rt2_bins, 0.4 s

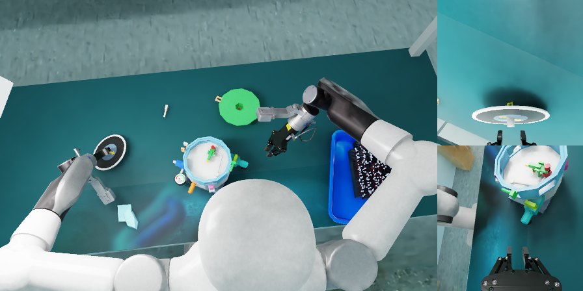R 386 -146 183, -32 54 -77, 94 7 -34, 20. L 475 470 76, 54 -6 -84, -31 91 -27, 32. Camera 8 51 1260, 36 -2 -93, -9 -100 -1

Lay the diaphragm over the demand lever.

0 128 128 128 128 128 128 180 135 126 117 129 133 143 133
